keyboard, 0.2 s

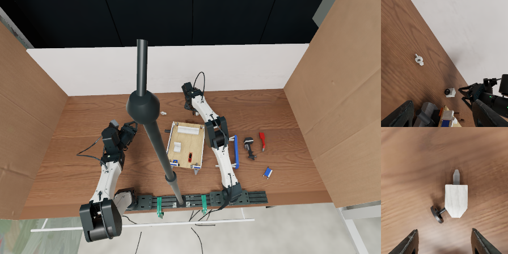R 32 919 695, 11 91 41, 95 3 -31, 46. L -288 787 479, 24 33 91, 47 -86 18, 53. Camera 1010, 0 86 52, 100 0 0

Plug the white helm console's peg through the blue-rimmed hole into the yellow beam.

R> d1 f1 w1 L> x1
